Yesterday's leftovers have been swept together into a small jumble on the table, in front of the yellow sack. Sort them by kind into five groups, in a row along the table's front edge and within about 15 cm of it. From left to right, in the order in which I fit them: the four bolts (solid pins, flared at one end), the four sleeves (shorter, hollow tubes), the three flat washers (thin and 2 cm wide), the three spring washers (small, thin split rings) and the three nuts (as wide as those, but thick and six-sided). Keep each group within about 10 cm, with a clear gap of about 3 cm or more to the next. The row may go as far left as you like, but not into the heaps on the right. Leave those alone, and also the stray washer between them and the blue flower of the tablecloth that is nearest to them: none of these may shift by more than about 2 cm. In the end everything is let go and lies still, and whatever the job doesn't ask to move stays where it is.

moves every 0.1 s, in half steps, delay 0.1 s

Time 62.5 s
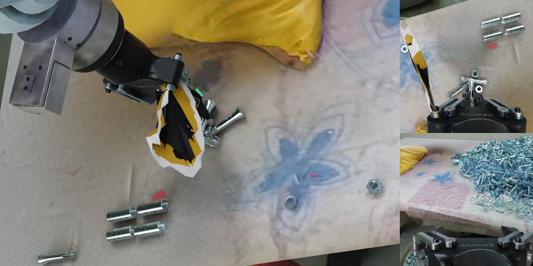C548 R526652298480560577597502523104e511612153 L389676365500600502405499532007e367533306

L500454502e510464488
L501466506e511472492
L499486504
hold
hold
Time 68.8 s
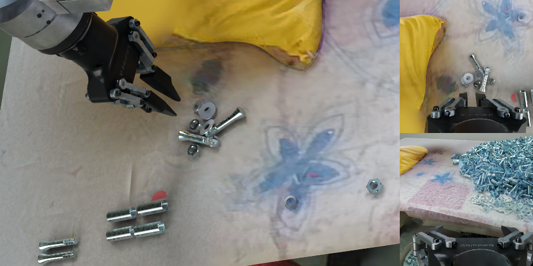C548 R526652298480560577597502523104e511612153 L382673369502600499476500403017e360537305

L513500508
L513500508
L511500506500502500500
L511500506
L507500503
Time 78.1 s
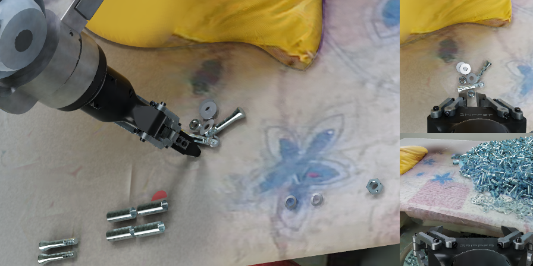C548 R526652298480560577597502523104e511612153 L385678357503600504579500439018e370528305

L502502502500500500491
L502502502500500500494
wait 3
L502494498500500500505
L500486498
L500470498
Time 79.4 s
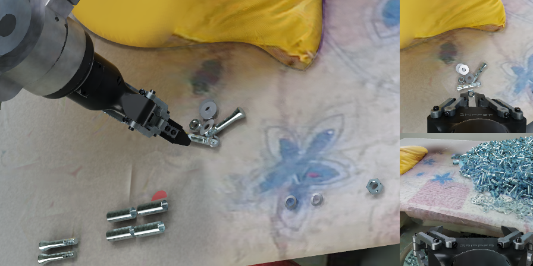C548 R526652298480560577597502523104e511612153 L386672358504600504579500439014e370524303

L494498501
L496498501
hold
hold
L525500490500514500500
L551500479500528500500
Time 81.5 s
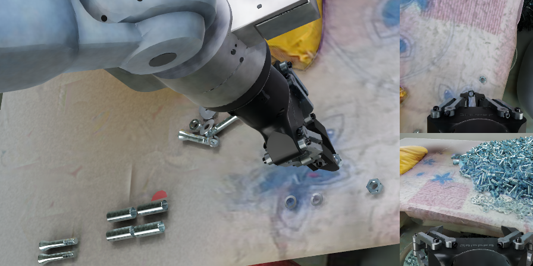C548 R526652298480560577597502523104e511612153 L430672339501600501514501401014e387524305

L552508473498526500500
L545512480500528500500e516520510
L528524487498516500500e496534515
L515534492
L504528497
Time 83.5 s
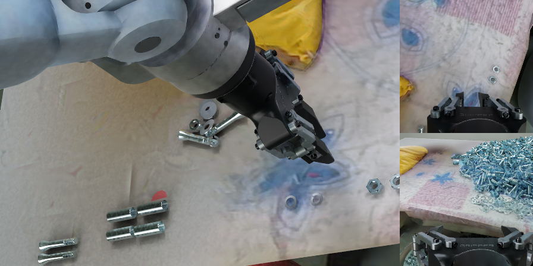C548 R526652298480560577597502523104e511612153 L424672345504600501528500404028e375530306

L444500540502474502500
L444500542502472498500
L444500540502474498500
L445502535502474498500e498496498
L443502538502470498500e504494499
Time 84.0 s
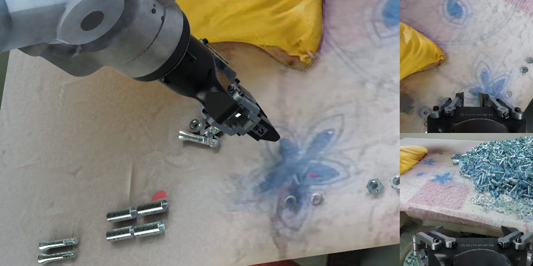C548 R526652298480560577597502523104e511612153 L410672354506600503550500413028e370530305

L442500540502474502500
L450498539502478500500
L456500531500478498500
L459504525500480500500e509500503
L471504521500486500500e519496503
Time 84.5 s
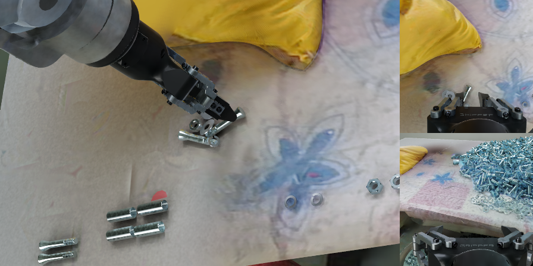C548 R526652298480560577597502523104e511612153 L398672363506600505568500427028e368530305

L474500516500490500500
L481498517502488500500
L484500511502490500500e512496502
L487502508500492500500e519496503
L487500508500492500500
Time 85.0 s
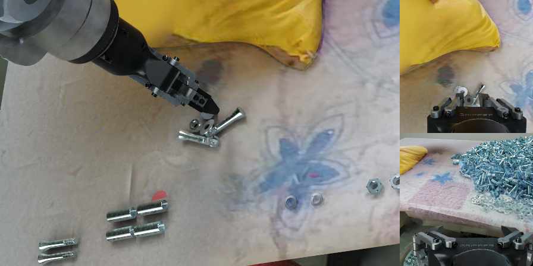C548 R526652298480560577597502523104e511612153 L393673366506600506575499434028e370530305

L491500510502492500500
L491502508500492500500
L489502506500492500500e512500502
L493502505e517498503
hold
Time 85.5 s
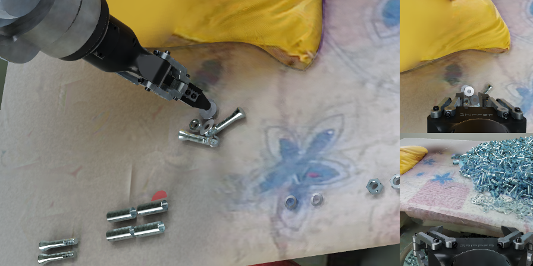C548 R526652298480560577597502523104e511612153 L390673368506600507579500439028e371530305

L502498502
hold
L504498501
hold
hold
hold
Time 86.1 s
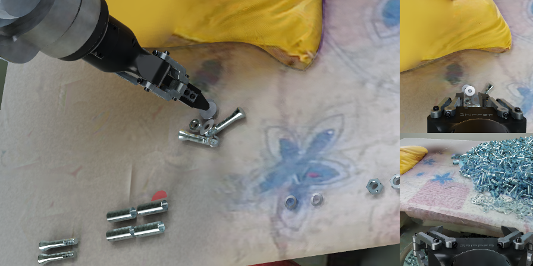C548 R526652298480560577597502523104e511612153 L390672368505600507579500439028e372530306

hold
L498514502
L499526504
L498528500
L500522498
L498514500
L500512500
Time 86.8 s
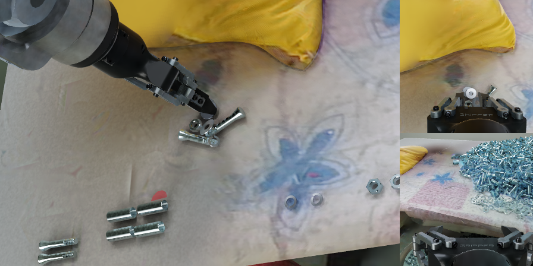C548 R526652298480560577597502523104e511612153 L390677369505600507579500439028e373532307

L500506500500500500488
L500504500500500500488
L500502500500500500491
hold
hold
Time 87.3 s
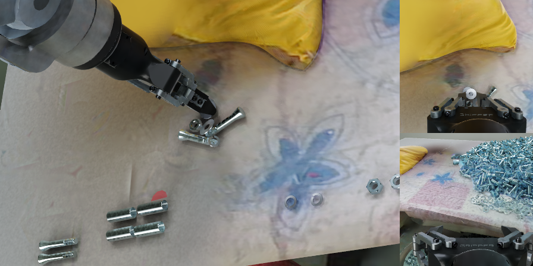C548 R526652298480560577597502523104e511612153 L390678369505600507579500439020e373533307

hold
L500496498500500500506
L500488498
L500470498
L500454502
L498468502
L496488501
L495500497
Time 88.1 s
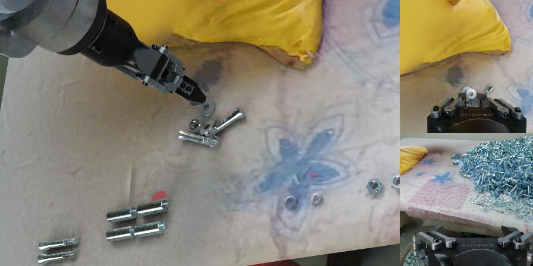C548 R526652298480560577597502523104e511612153 L390671369506600507579500439020e373529305

hold
hold
hold
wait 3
L500500478498512500500
L503500457498524502500
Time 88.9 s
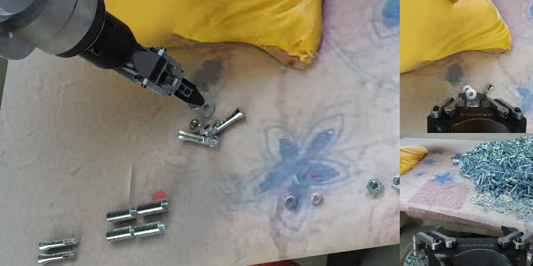C548 R526652298480560577597502523104e511612153 L390671368505600507578500438020e372528305

L504500437496532503500
L506498426496536503500
L504498451498522502500
L506500448496524503500
L504500439498534502500
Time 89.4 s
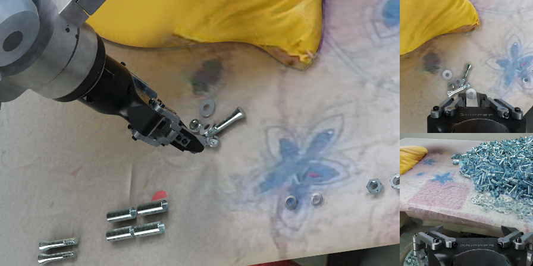C548 R526652298480560577597502523104e511612153 L390672354504600504560500420020e372522302

L506500450498522500500e482486489
L504498449496522503500e476490488
L508498440498532502500
L515498453498524500500
L509506466498516500500
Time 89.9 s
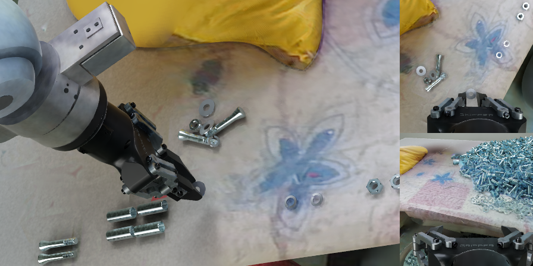C548 R526652298480560577597502523104e511612153 L390672341502600501538500407020e369519299

L503514471500516502500e482508501
L502528477498510502500e477522508
L508536489
L506528499
L504516501
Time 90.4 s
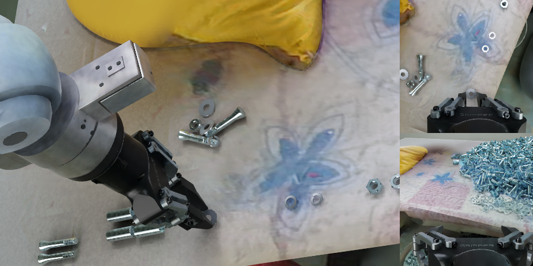C548 R526652298480560577597502523104e511612153 L390677336501600500530499405020e367521300

L505506503502500498514
L504502501502500498508e488506500
L502500500500500500505
L504498499
L506484499
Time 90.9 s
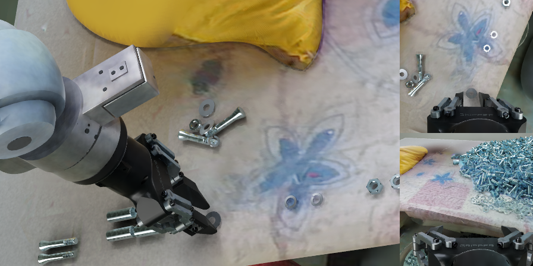C548 R526652298480560577597502523104e511612153 L390678336501600500530500405029e366522301

L504470501
L504472524502490498500
L501482542502480498500
L498492563503470495500
L500498573503466495500
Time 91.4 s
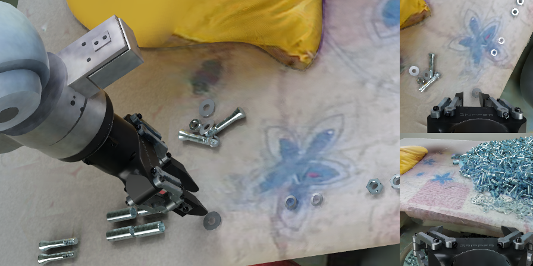C548 R526652298480560577597502523104e511612153 L390673341502600500540499408029e365521300

L499500553504476497500
L501500555504476497500
L500502561502470498500e519518515
L499500555504478497500e525512514
L497500545504482499500
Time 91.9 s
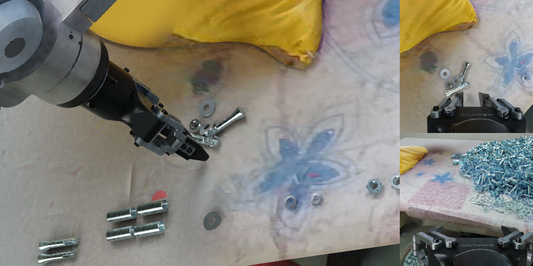C548 R526652298480560577597502523104e511612153 L390673355505600503562500422029e365526302

L497502541502480500500
L499502541502484498500
L504500534502488498500
L502500526502488498500e526504508
L504500522502490500500e528502508
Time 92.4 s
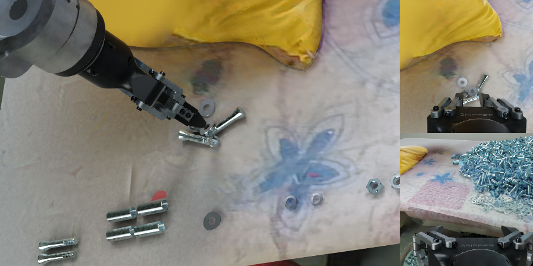C548 R526652298480560577597502523104e511612153 L389673364506600505573499432029e368529304

L497500517500494502500
L498502514500494500500
L502502514500494500500
L502502514502494500500
L504500513502494498500
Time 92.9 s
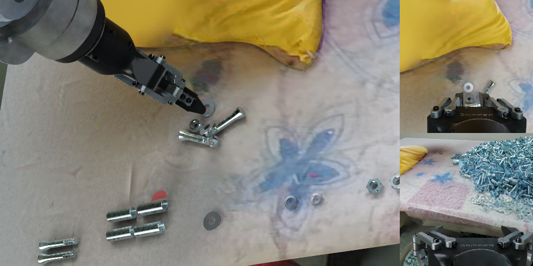C548 R526652298480560577597502523104e511612153 L388673368505600506578500437029e371530306

L505500507e521500505
L503500506e521498503
hold
L501498504
hold
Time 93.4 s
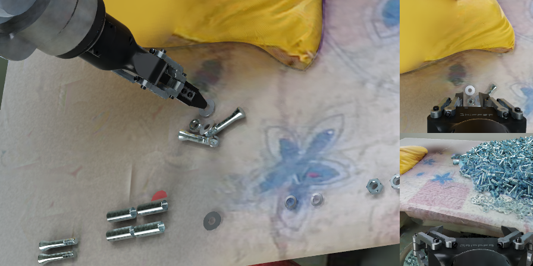C548 R526652298480560577597502523104e511612153 L389673369506600506579499439029e373531306

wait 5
L498514502
L499528504
L498532500
L499526496
L500514498
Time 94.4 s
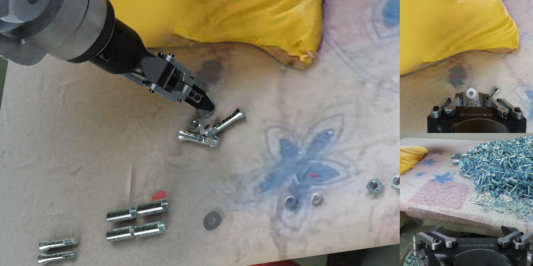C548 R526652298480560577597502523104e511612153 L389677370506600507579499439029e373533307

L502510498
L502506500500498502487
L502506500500498500487
L502504498498500500491
L499504496
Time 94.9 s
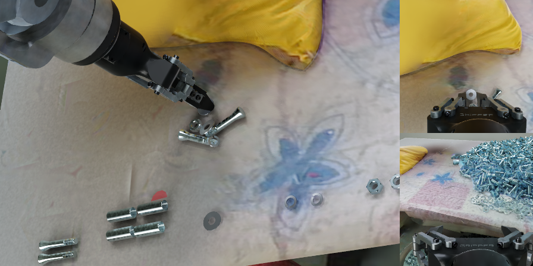C548 R526652298480560577597502523104e511612153 L389678371506600507580500439020e374534308

L499504496
L501504496
L501496496500500500506
L501490496
L500472498
L498454502
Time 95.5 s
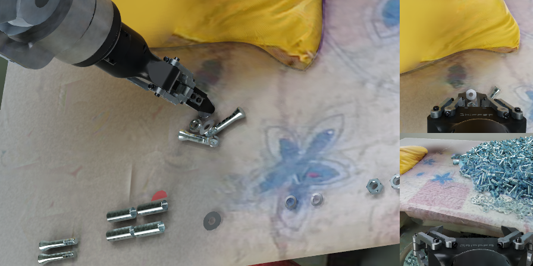C548 R526652298480560577597502523104e511612153 L389677369505600506579500439020e374534308

L497464507
L497486505
L496498499
L496498499
L496498501
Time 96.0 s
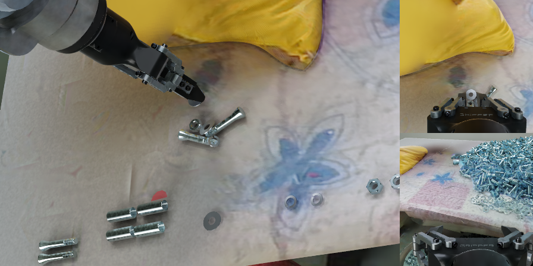C548 R526652298480560577597502523104e511612153 L389672370506600507579500439020e373530306

L496498501
hold
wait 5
L504500485500514500500
L509500468498526502500
L515502453498532502500
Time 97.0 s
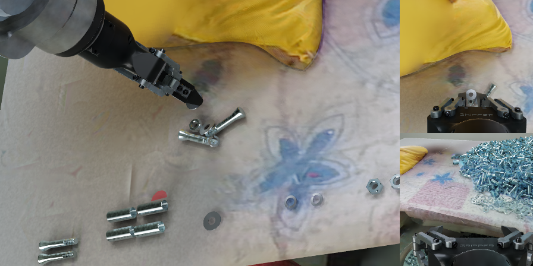C548 R526652298480560577597502523104e511612153 L389672368505600506575500434020e373529306

L520500446498538502500
L521500440496540503500
L521500442496540503500e490480489
L521500442496540503500e480484489
L527500443498538500500
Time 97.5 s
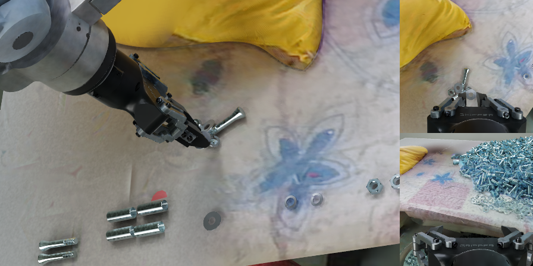C548 R526652298480560577597502523104e511612153 L392672355503600503548501412020e374523303

L527500441498538500500
L523500442498540502500e484488490
L519500442498540502500e474492490
L525500441496538501500
L521504454498532500500
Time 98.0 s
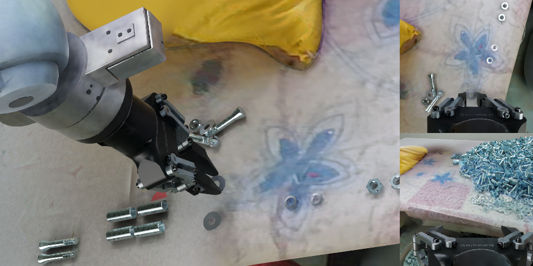C548 R526652298480560577597502523104e511612153 L396672341502600501514501401020e370520301

L515508467498524500500e482506499
L507520483498512500500e469526507
L511534492
L508528497
L504516499
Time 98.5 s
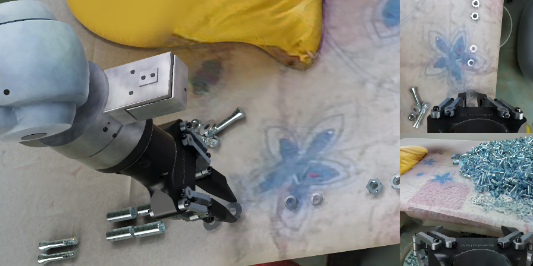C548 R526652298480560577597502523104e511612153 L398677335501600499500499400020e368523301

L504506501500500500514e484512503
L504504499500500500506e482512501
L506502499
L506500499
L504484499
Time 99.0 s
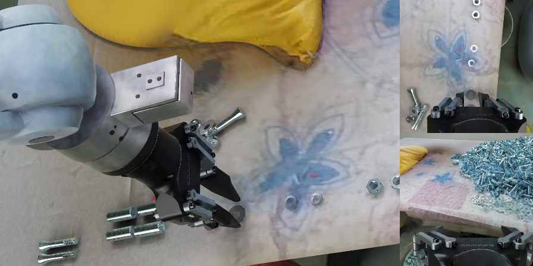C548 R526652298480560577597502523104e511612153 L398678336501600500500500400027e366525302

L504470499
L500472510502512500494
L497484519502522498494
L490494528500530500500e494506501
L486496537500536502500e495512505
